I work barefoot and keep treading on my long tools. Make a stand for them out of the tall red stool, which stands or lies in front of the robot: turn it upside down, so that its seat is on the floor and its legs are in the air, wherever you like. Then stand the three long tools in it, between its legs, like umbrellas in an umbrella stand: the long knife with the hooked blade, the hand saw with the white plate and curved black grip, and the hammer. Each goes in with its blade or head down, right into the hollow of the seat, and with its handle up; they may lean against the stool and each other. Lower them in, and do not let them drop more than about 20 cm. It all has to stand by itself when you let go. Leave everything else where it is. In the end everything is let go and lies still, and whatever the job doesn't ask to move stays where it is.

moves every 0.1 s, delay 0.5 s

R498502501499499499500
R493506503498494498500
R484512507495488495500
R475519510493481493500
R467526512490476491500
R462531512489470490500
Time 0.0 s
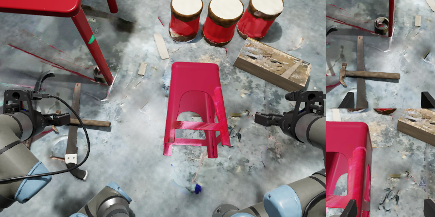C569 R589662307498586551600502501088 L410664307501588548600500498088

R457534512487466490500
R453537510486463490500
R451539507486462490500
R450541503486460491500
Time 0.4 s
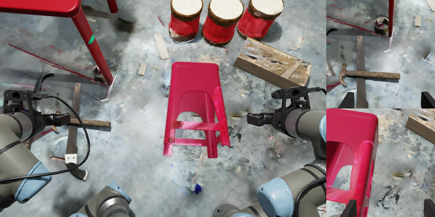C569 R582668310495590543598495521088 L410664307501588548600500498088

R450541499486460492500
R452539496486461493500
R456537493486464494500
R461533492487467496500
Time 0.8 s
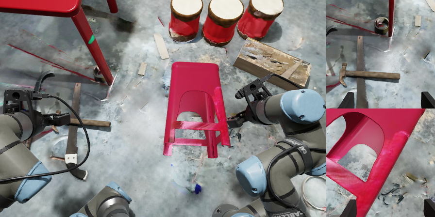C569 R566681313492597525578490562088 L410664307501588548600500498088

R466530491488471497500
R472524492491476498500
R479518493493482499500
R487511496496489499500
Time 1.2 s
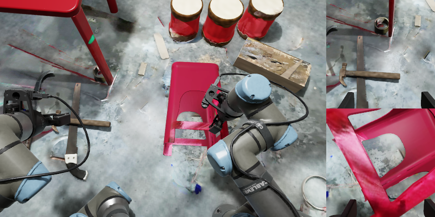C569 R549696312495600504539498592088 L410664307501588548600500498088

R494505498498495500500
R498501499
hold
hold
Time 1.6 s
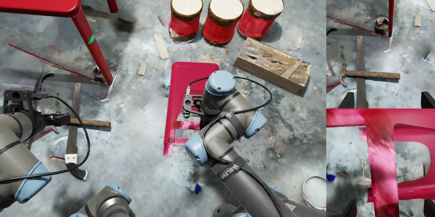C569 R538705309499600491508509599088 L410664307501588548600500498088

hold
R500501500
R500502500
R500503500
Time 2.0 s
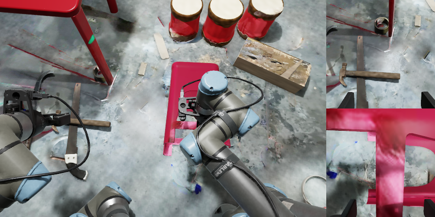C569 R537706309500599489504511599088 L410664307501588548600500498088

R500503500
R500503500
R499503500
R499503500
R500504500
R500504500
R500504500
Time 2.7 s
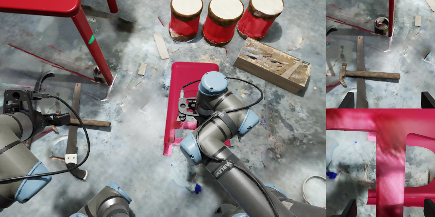C569 R537707309499599489504511599088 L410664307501588548600500498088

R500503500
R500504500
R500504500
R499504500
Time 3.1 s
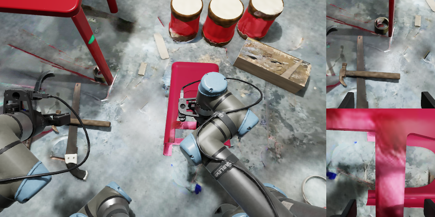C569 R537708308499599489504511599088 L410664307501588548600500498088

R500504500
R500504500
R500503500
R500502500
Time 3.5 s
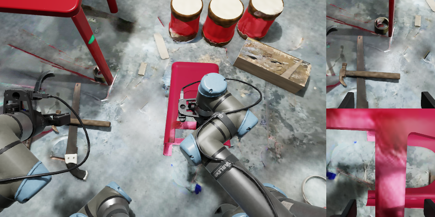C569 R537709308499599489504511599088 L410664307501588548600500498088

hold
hold
hold
hold
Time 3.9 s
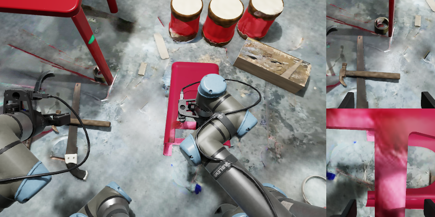C569 R537710308499599489504511599088 L410664307501588548600500498088

R500500500500501500460
R500500500500501500460
R500500500500501500460
R500500500500500500460
R500500500500500500460
R500500500500500500460
R500500500500500500464
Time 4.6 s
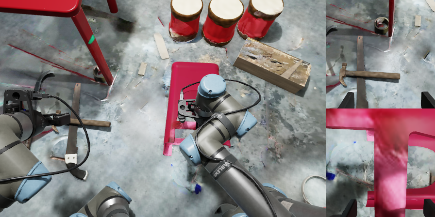C569 R537710308499599489504511599071 L410664307501588548600500498088

R500500500500500500464
R500500500500500500464
hold
hold
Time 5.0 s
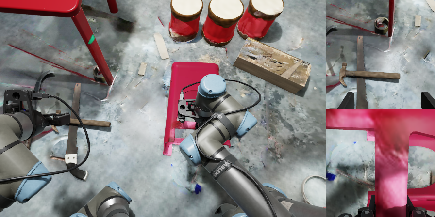C569 R537710308499599489505511599036 L410664307501588548600500498088

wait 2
R500487501495500500490
R500475502490500500490
R500461508485500501490
R501458512484500501490
R501453519481500502490
R501452521479500501490
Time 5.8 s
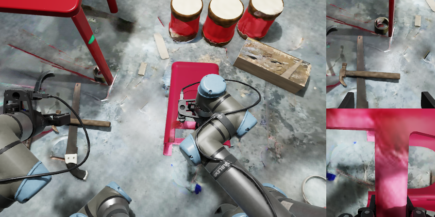C569 R537710308499599488505512599036 L410664307501588548600500498088

R501454524478500502490
R501457523478500501490
R499458523478500502490
R495457522479501502490
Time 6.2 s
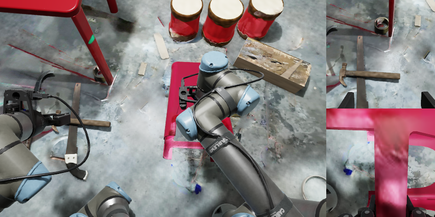C569 R537695312499595468505532595036 L410664307501588548600500498088

R491470517485506502490
R489483512491510501490
R488492508495513500490
R492493506497509501490
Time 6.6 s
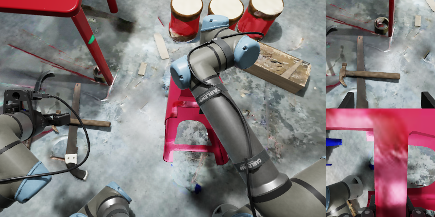C569 R537679320498582443504557582036 L410664307501588548600500498088

R491494506498512501490
R490495507498516501490
R490495506498514500490
R491496505498515501490
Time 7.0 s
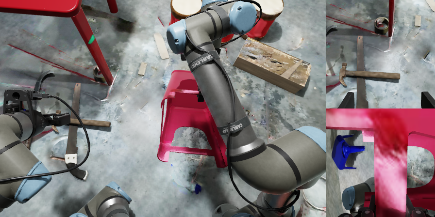C569 R533671325490573432511569572036 L410664307501588548600500498088

R490495505498516501490
R488495507497522502490
R488493507497522502490
R489494507498522502490
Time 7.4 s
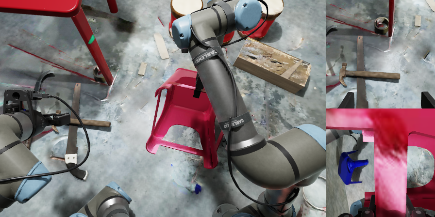C569 R530670328478570432522571567036 L410664307501588548600500498088

R488494507498522502490
R489495507498522502490
R488494507498522502490
R489494507499522502490
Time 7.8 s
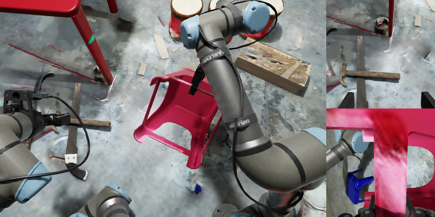C569 R526669330462568437535574558036 L410664307501588548600500498088

R488494507499522502490
R489495507499522503490
R488494507499522503490
R489494507499522503490
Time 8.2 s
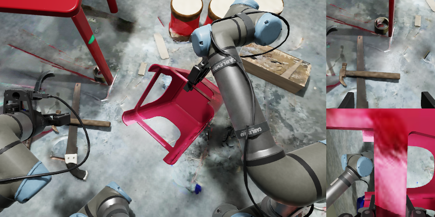C569 R522668333445565448548576544036 L410664307501588548600500498088

R488494507499522503490
R489495508500522503490
R489494508500522504490
R488494507500522504490
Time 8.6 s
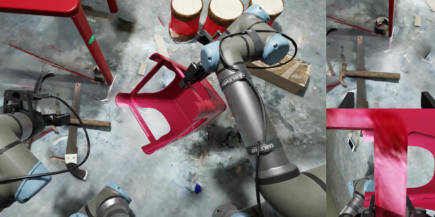C569 R517667336431562464556578528036 L410664307501588548600500498088

R488495507500522504490
R488495507500522503490
R489496508501522503490
R489495507501522503490
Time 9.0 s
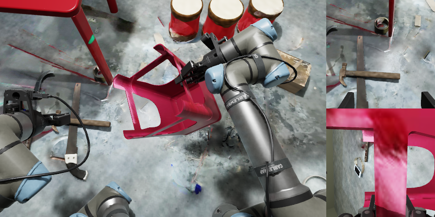C569 R514667339422560484559580511036 L410664307501588548600500498088

R489496507501522503490
R489495507501522503490
R489496508501522503490
R490495508502521503490
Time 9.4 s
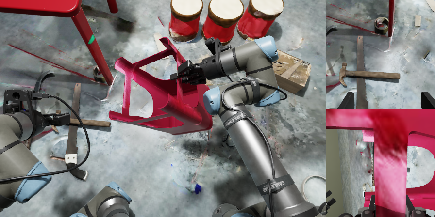C569 R509666342418557506556582495036 L410664307501588548600500498088

R490496508502521503490
R490496507503521503490
R490496507503521503490
R493495505502514502490
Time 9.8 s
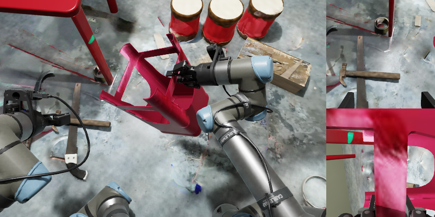C569 R505666345421554530550584480036 L410664307501588548600500498088

R494495504502512502490
R495496504502512502490
R493495504502515502490
R494496505502514502490
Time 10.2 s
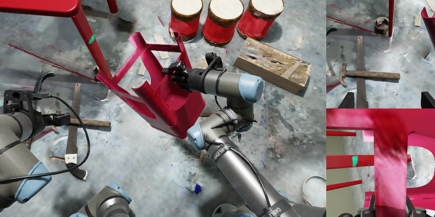C569 R502666348430551551541586470036 L410664307501588548600500498088

R494495504502512501490
R495496503502511502490
R496496503502510501490
R498496501501507501490
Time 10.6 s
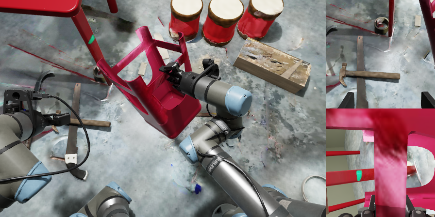C569 R500666350439549562534587465036 L410664307501588548600500498088

R498495502502506501490
R498496501501506501490
R496496502502507502490
R497498502501507501490
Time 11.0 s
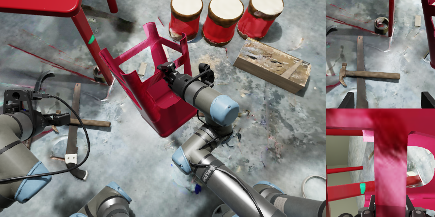C569 R498666351448547571528588462036 L410664307501588548600500498088

R497498502502506501490
R498497502502505501490
R498498502502505501490
R498498502502505501490
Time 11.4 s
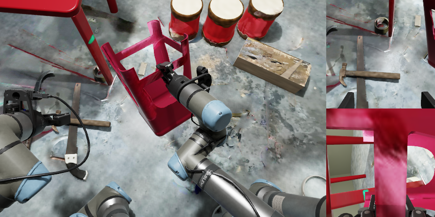C569 R497665352454546576524589461036 L410664307501588548600500498088

R497498502502505501490
R498498502502505501490
R498498501502505501490
R498498501503505501490
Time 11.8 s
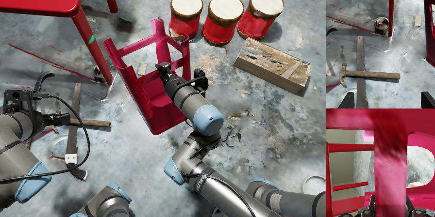C569 R496665353458544580520590461036 L410664307501588548600500498088

R497498501503505502490
R498498502503505502490
R498498502502505501490
R499498501501503501490
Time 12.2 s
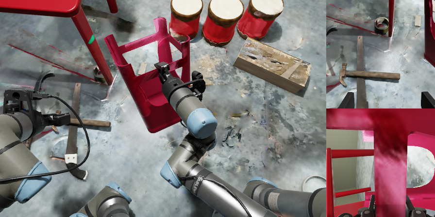C569 R496665353463542583517591462036 L410664307501588548600500498088

R499498500
R500497500
R500497500
R500497500
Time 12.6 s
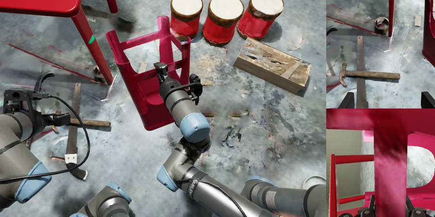C569 R495666354468539586514592463036 L410664307501588548600500498088

R500497500
R500497500
R500497500
R499498499501500500490
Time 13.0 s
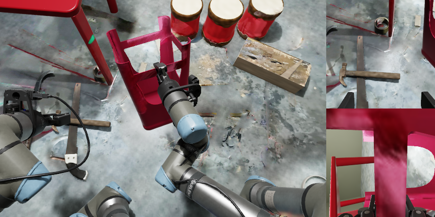C569 R495665354469539587513592463036 L410664307501588548600500498088

R497500497503499500490
R494503494505499500490
R491507490506498500490
R489510485508499500490
R490511480509498501490
R491513476511499501490
R494513473511498501490
R497515470511499502490
R502515468511499503490
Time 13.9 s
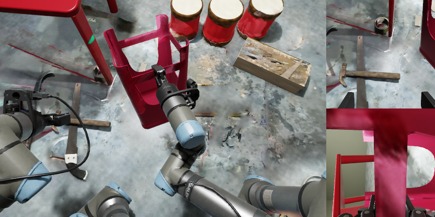C569 R492667351467532589513595470036 L410664307501588548600500498088

R507515466510500503490
R512515466510500503490
R517515466508500503490
R520515468508500504490
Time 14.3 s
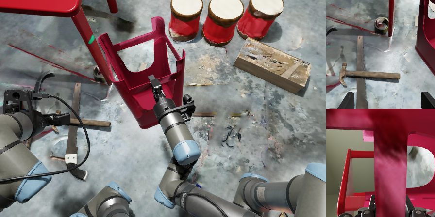C569 R490671341465519592511598484036 L410664307501588548600500498088

R523514471506501504490
R524513475505501504490
R524512478504501503490
R522511482503501502490
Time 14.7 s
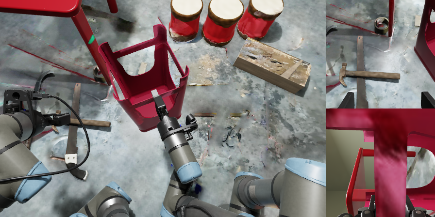C569 R494676329464506593506600496036 L410664307501588548600500498088

R519509486502501502490
R514507490
R509505494501500501490
R504503497
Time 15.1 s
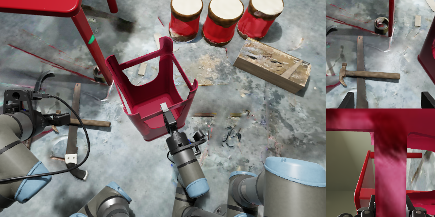C569 R503680320465497594500600503036 L410664307501588548600500498088

hold
hold
hold
hold
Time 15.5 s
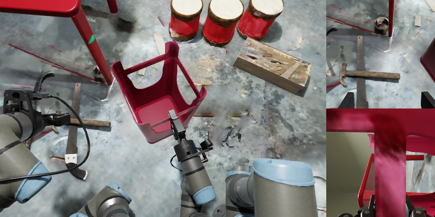C569 R508683316466494594498600505036 L410664307501588548600500498088

R499501500500500499534
R500501500500500499534
R500501500500500499534
R500500500500500499526
R499500500500500500514
